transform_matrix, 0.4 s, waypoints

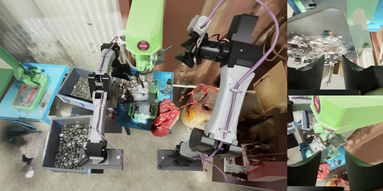R 330 -147 422, 54 79 -30, 84 -46 30, 52. L 490 89 23, -8 -30 -95, 97 -22 -1, 38. Camera -82 -18 831, 48 1 -88, 2 -100 0
right matrix: -0.098 0.838 0.537 0.330 0.406 -0.459 0.790 -0.147 0.909 0.296 -0.295 0.422; gripper: 0.052
left matrix: 0.208 0.975 -0.080 0.490 0.927 -0.223 -0.301 0.089 -0.311 -0.011 -0.950 0.023; gripper: 0.038

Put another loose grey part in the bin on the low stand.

right matrix: -0.096 0.838 0.537 0.330 0.406 -0.460 0.790 -0.147 0.909 0.293 -0.296 0.422
left matrix: 0.210 0.974 -0.081 0.489 0.929 -0.225 -0.294 0.088 -0.305 -0.014 -0.952 0.023; gripper: 0.032
